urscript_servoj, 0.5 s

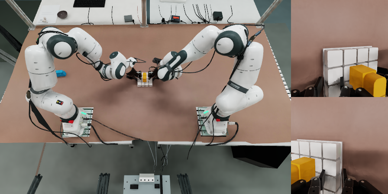R joints 17 34 35 -137 20 184 23, 330 -59 21, 1 43 -90, 0 -90 -43, 37. L joints -18 34 -35 -135 -28 182 -17, 331 52 21, 0 -43 -90, 0 -90 43, 37. Camera -300 -8 1109, 39 0 -92, -1 -100 -1
servoj([0.2891, 0.5848, 0.6107, -2.3844, 0.3523, 3.2071, 0.4052]) # right
rq_move(148) # right
servoj([-0.3152, 0.5899, -0.6094, -2.3491, -0.4908, 3.1729, -0.3049]) # left
rq_move(149) # left

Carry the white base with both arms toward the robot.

servoj([0.2679, 0.5228, 0.6362, -2.3961, 0.3616, 3.1575, 0.4224]) # right
rq_move(255) # right
servoj([-0.3064, 0.5262, -0.6222, -2.3654, -0.5015, 3.1312, -0.3198]) # left
rq_move(254) # left
